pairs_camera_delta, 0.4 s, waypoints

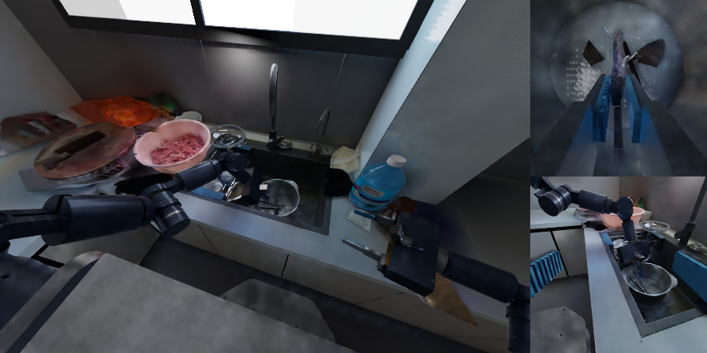R 232 130 470, -81 -28 52, 56 -64 53, 92. L 8 111 898, 53 57 62, -10 77 -63, 12. Base. Head 17 50. Camera 661, -1 -64 -77

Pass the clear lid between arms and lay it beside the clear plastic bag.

R: position x=+0 y=+0 z=+0 rotation rx=-0.5 ry=+0.7 rz=+0.1 grip=-1 | L: position x=+0 y=+0 z=+0 rotation rx=-0.2 ry=+0.0 rz=+0.1 grip=+32 | base forward=+0 left=+0 turn_left=+0.0 | head pan=-0.3 tilt=-0.2
